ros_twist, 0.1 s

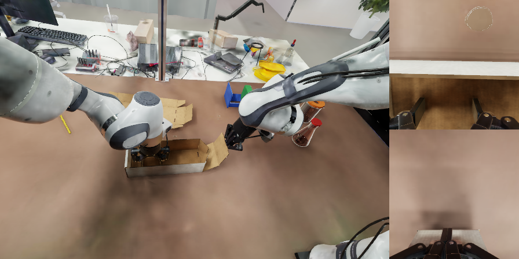R 425 -245 90, -3 31 -95, -100 -6 2, 1. L 405 50 9, -1 1 -100, 6 -100 -1, 70. Camera 3 2 717, 63 -16 -76, -9 -99 13

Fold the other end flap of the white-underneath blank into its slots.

right_twist: {linear: {x: -0.002, y: 0.005, z: -0.050}, angular: {x: 0.09, y: 0.02, z: 0.00}}
right_gripper: {position: 0.002}
left_twist: {linear: {x: 0.000, y: 0.000, z: 0.000}, angular: {x: 0.00, y: 0.00, z: 0.00}}
left_gripper: {position: 0.070}
